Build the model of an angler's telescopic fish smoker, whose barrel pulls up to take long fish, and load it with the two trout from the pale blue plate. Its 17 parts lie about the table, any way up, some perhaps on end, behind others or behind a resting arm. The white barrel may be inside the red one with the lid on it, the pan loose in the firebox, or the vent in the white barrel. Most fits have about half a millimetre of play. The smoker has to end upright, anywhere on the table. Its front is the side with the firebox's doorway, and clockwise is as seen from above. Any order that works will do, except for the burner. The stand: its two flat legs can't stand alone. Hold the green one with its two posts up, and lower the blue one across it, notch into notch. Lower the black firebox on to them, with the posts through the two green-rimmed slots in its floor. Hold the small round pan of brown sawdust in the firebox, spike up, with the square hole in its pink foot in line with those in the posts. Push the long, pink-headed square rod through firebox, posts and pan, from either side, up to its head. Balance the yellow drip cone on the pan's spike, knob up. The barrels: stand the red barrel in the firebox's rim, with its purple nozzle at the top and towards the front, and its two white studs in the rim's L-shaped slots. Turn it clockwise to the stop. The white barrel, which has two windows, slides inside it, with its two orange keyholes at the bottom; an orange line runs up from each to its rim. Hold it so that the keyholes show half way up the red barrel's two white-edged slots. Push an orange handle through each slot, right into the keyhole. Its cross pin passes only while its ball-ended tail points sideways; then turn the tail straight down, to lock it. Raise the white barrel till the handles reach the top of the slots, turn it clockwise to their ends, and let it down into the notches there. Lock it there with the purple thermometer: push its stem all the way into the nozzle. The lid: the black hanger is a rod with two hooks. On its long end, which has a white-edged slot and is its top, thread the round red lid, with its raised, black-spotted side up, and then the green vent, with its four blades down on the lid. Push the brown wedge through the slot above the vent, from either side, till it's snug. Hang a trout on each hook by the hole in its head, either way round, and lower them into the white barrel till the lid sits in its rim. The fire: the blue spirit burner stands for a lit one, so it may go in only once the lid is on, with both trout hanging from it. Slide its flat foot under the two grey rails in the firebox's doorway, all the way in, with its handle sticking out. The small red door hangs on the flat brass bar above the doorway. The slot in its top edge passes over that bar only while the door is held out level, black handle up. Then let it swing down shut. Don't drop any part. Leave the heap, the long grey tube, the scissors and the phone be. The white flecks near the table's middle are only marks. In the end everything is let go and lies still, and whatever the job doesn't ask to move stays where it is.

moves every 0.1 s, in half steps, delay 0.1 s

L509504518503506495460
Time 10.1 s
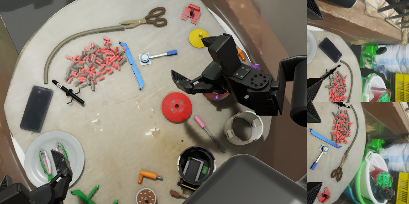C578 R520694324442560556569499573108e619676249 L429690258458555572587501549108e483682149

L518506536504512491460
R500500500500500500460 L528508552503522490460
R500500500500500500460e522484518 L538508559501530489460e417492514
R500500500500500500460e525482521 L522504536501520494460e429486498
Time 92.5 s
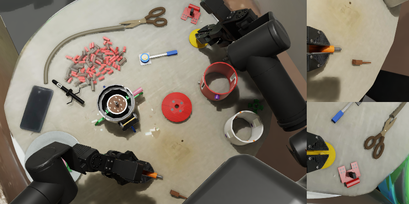C578 R539744359460587531561500579010e593685265 L499749248562577484473502404015e424650198

L501502494
L501502494
L500502496
L502502496
L502502496
L500502496
L500502496
L502502496
L502502496
L500502496
L500502496
L502502496
L502502496
L500502496
L500502496
L502502496
L502502496
L500502496
L500502496
L502502496
L502502496
L500502496
L500502496
R500486500 L502502496
R500472500 L502502496
R494450499503496499491 L500502496
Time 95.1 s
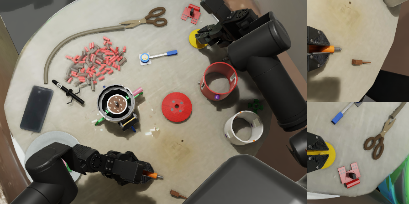C578 R539742358460587530561501579010e594685266 L499749247562577484473502404015e424650198

R488434496502494501491 L500502496
R465428480504484504491 L502502496
R445430466507474508491 L502502496
R433438446506466510491 L500502496
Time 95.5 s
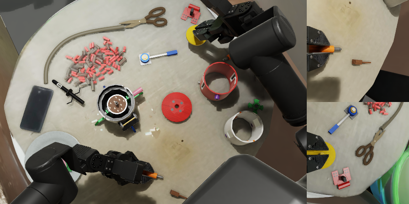C578 R532728354454584527553502585010e598683269 L499749247562577484473502404015e424650198

R431442441506464510491 L500502496
R440454445504470506491 L502502496
R448464452503474504491 L502502496
R450466457503476504491 L500502496
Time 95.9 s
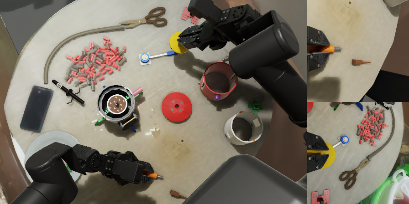C578 R519718342444581518533502595010e601682270 L499749247562577484473502404015e424650198

R470478476504486502491e493502501 L500502496
R470480474504486502491e490504502 L502502496
R456478458502480501491 L502502496
R450472453504474502491 L500502496
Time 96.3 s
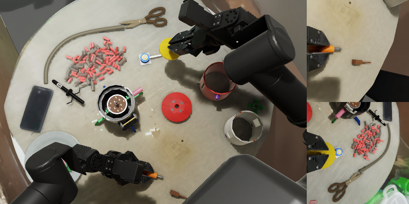C578 R510713333440580510518501598010e600682272 L499749247562577484473502404015e424650198

R470480474504484502491 L500502496
R470484471503486499491 L502502496
R458482459501480498491 L502502496
R450476453503476499491e477498524 L500502496
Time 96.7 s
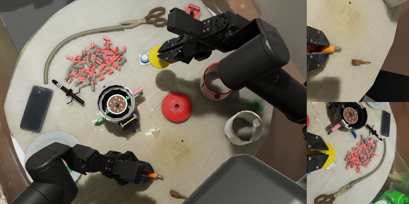C578 R503710326440580503505500600010e599681275 L499749247562577484473502404015e424650198

R470486474503486499491e480502508 L500502496
R465490467501486498491 L502502496
R456492458502480496491 L502502496
R449488450503476495491 L500502496
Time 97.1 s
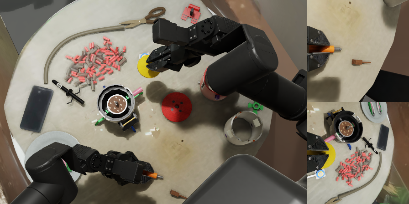C578 R496708319440580497494499600010e595680279 L499749247562577484473502404015e424650198

R469492473502486496491 L500502496
R469498473504486497491e471502508 L502502496
R459508462503482495491e463502511 L502502496
R445510445499478493491 L500502496
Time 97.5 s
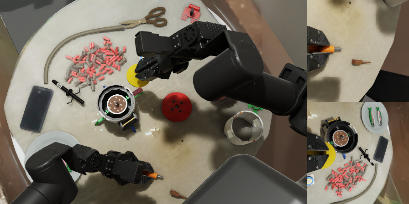C578 R488708311444582491482499598010e590680283 L499749247562577484473502404015e424650198

R467502472500488496491 L500502496
R468510475503488495491 L502502496
R461524467502486492491 L502502496
R454524457502484492491 L500502496
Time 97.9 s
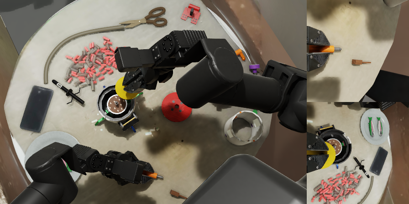C578 R481711303449585485472500596010e583679286 L499749247562577484473502404015e424650198

R470514476502488496491 L500502496
R480520486501492498491 L502502496
R485528490500496496491 L502502496
R487528485500496496491 L500502496
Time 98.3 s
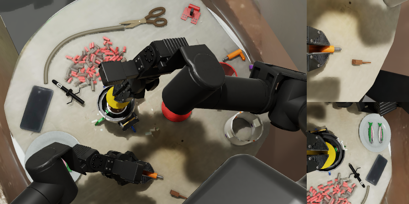C578 R476715299452586483466500594010e578679286 L499749247562577484473502404015e424650198

R487522489 L500502496
R492514494501498498491 L502502496
R497516496 L502502496
R500514500 L500502496
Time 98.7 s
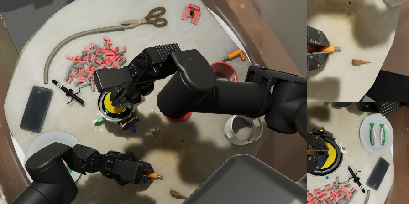C578 R474719298453587483464499593010e577680284 L499749247562577484473502404015e424650198

R502514501 L500502496
R502514501 L502502496
R502514501 L502502496
R502512501 L500502496
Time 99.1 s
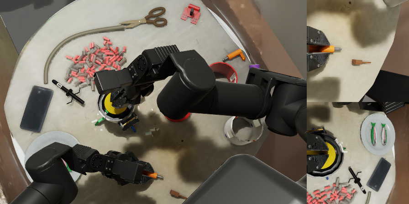C578 R474721298453587483464499593010e577681284 L499749247562577484473502404015e424650198

R502510501 L500502496
R500506500 L502502496
L502502496
L500502496
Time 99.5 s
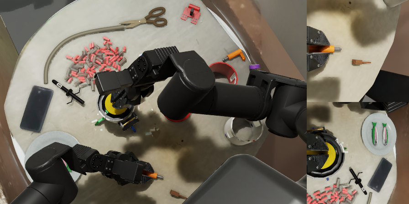C578 R474722298453587483464500593010e577681283 L499749247562577484473502404015e424650198

L500502496
L502502496
L502502496
L500502496
L500502496
L502502496
L502502496
L500502496
L500502496
L502502496
L502502496
L500502496
L500502496
L502502496
L502502496
L500502496
L500502496
L502502496
L502502496
L500502496
L500502496
L502502496
R499500502500500500518 L502502496
R499500502500500500518 L500502496
R500500500500500500515 L500502496
R500500500500500500506 L502502496
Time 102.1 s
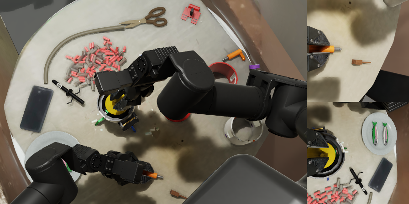C578 R474722298453587483465500593026e577681283 L499749247562577484473502404015e424650198

L502502496
L500502496
L500502496
L502502496
R508488502 L502488496
R513474504 L500474496
R537468516500504500500 L496454500498498499490
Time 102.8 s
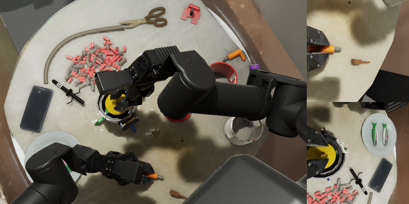C578 R475720298454587482465500594026e579680284 L500747247562576484473501404015e423649197

R556470521500510500500 L491442504500494500490
R543484517500508500500 L495460506
R545498513500510500500 L488476505500490500490
R561506517500516500500 L479480507498482499490
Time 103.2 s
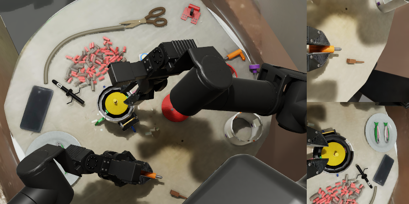C578 R485716302452586486472500596026e587680283 L497739247563576487480500402015e420644192

R572510521500518500500 L470480510500478500490
R575510520498518499500 L472480511502476501490
R576508522498520499500 L472480511500474500490
R574508521498520499500e548508448 L470480510500474500490
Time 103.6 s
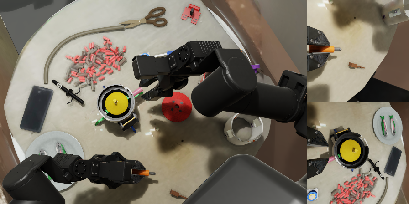C578 R498717306450586492484500599026e596680278 L492736249564576497496500400015e418641185

R573510519498518499500e545508442 L470480512500476500490
R572510516498518499500 L470480510500476500490
R573508519500520500500 L470482512502474501490e498492454
R573508519500520500500 L470482510500474500490e500492455
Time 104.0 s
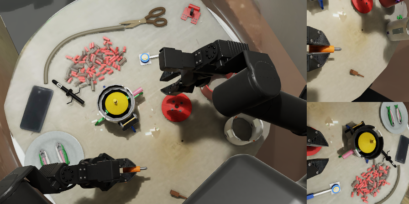C578 R512718311450586499497499600026e606681268 L485733252563577510514501401015e417638177

R572510516498518499500 L473482509499476497490
R573508519498518499500 L473482509501476498490
R572506521498520499500e521498436 L471482508500474500490
R573506519498520499500e515498434 L474482507500474500490
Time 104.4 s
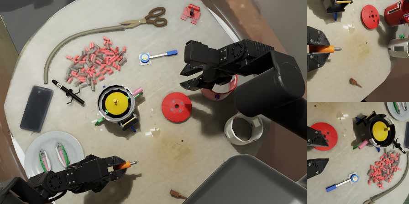C578 R528720316450587506512500599026e613679256 L478729254560577523535500406015e417636169

R572508518500520500500 L472482511500476500490
R573508519500520500500 L471482508500476500490
R573508519498520499500 L470482510500476500490
R574506521498518499500 L471482508500476500490
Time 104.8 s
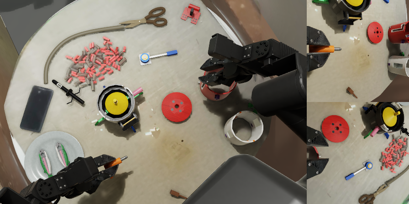C578 R542721320452587513525500597026e615679245 L472726256555577533551500414015e417633163

R572506521500518500500 L470480510500474500490
R574508521500520500500 L470480510500474500490
R573508519498520499500e519484471 L473482509500476500490
R547504513498512499500e521484490 L484488505500488500490
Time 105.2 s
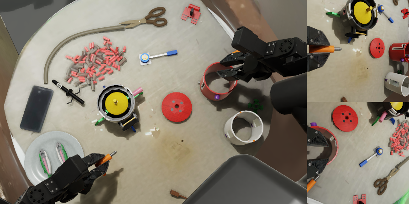C578 R555722324453586518537501593026e617677239 L466723258549577542565500424015e418630159

R541502512501510498500 L476484508500482500490
R541504512500510500500 L467480513500472500490
R532504507500508500500 L473482509502478501490
R514502503e517488502 L480484508502484501490
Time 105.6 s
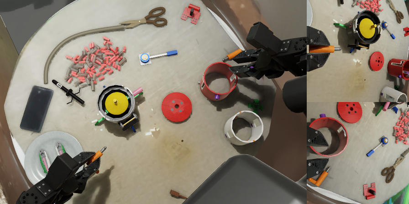C578 R561723326454586522543500590026e619675237 L461720259541577549576500436015e419628156

Re521488508 L479486507500482500490
R505498498 L479486507500484500490
L484488505500486500490
L487490504500490500490
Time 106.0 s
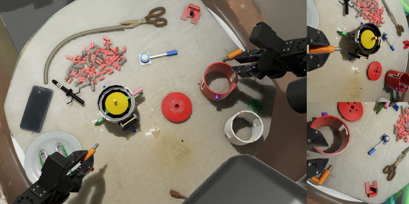C578 R561723326455586522543500590026e621674237 L457718260536577553583500444015e419627154

L489490504501492498490
Re513492509 L488492505502490501490
Re517490511 L490492506502490501490
L492492503500492500490
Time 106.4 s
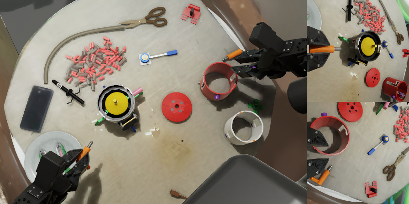C578 R561723326454586522543500590026e622673238 L455717261532577556587500450015e419626153

L493494501
L496496503
L501496503
hold
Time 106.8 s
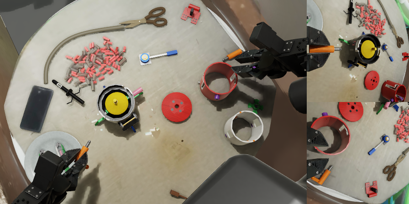C578 R561723326455586522543500590026e622673238 L454716261531577556587500452015e419626152

hold
R494514504
R486526506
R479534505
R479532505
R484528505
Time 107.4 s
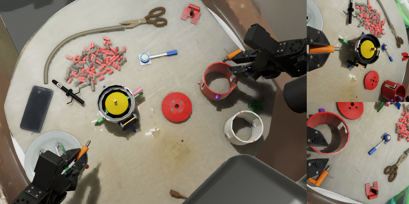C578 R558729328455587522543500590026e621674239 L454716262531577556587500452015e419626153

R490516502e504500511
R492512503e505498512
R495514502
R491516500
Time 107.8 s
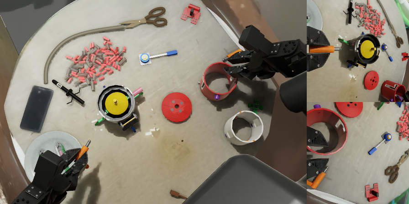C578 R557731328455587522543500590026e621675240 L454716262531577556587500451015e419626153

R490512502
R490512502
R492512503
R492512503e504500511
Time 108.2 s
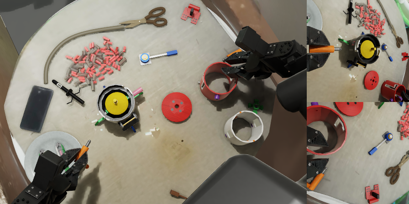C578 R556734329455587522543500590026e620675241 L454716262531577556587500451015e419626153

R493508501e505496512
R498504499498500499474
R499502497498500499474
R498500499500500500482
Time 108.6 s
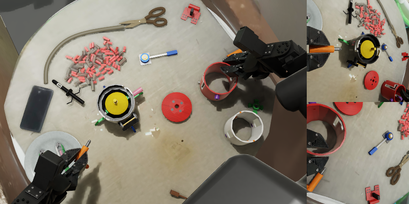C578 R556735329455587521543500590007e621675242 L454716262531577556587500451015e419626153

R498500499500500500494
R498500499500500500494
R498500499500500500494
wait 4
R497486501
R498470499
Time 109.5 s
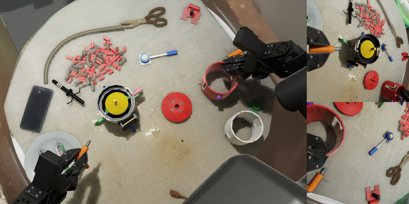C578 R555734329455587521544501590007e621675243 L454716262531577556587500451015e419626153

R488446501502496501494
R479434503504494502494
R457440501504488504494
R440454495504482506494
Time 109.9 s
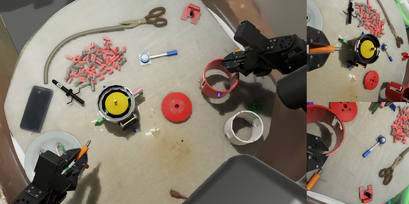C578 R549722328452586519538500592007e622674248 L454716262531577556587500451015e419626153

R435462492503480508494
R458476495502488505494
R458478495500488504494
R442476491500482504494
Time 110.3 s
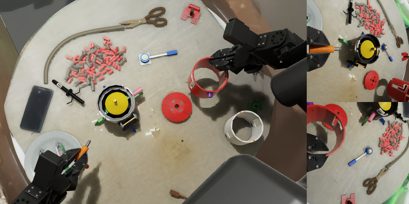C578 R539717326447584514528501596007e621674255 L454716262531577556587500451015e419626153

R431468490504478506494
R451476491502484505494e482508527
R449478490500484504494e479510528
R439478487499482506494
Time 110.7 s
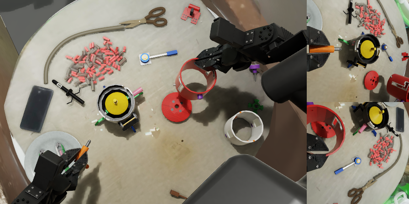C578 R529713324443582509518502598007e618675262 L454716262531577556587500451015e419626153

R430474487501478507494
R451482491502484505494
R452482489502484505494
R441482484500480504494
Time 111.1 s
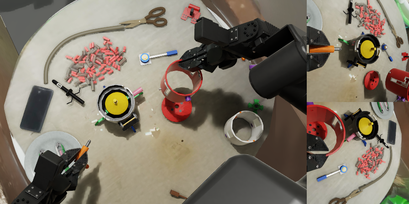C578 R518709321439579502505502600007e614676269 L454716262531577556587500451015e419626153

R431478481500476504494
R452482489500482504494
R453482487502482505494
R442482482503478504494
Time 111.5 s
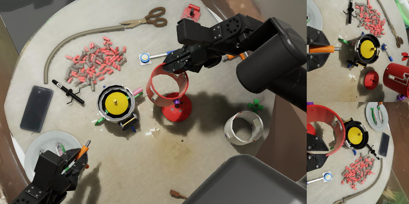C578 R505705317437577492489501599007e608676277 L454716262531577556587500451015e419626153

R433480478501476503494
R453484486501484503494
R454484484503482504494
R443486476502476501494
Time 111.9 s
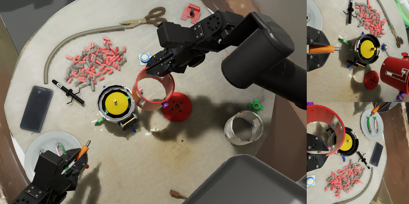C578 R496702314437576485477500597007e602676284 L454716262531577556587500451015e419626153

R433482473502472501494
R457486487504484502494
R458488486504484500494
R445488475504474497494
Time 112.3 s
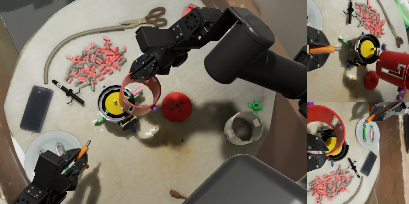C578 R486700309440576477463499593007e594674291 L454716262531577556587500451015e419626153

R440484477505474498494
R438486480507472495494e433480540
R436492477509466491494
R455492487507478495494
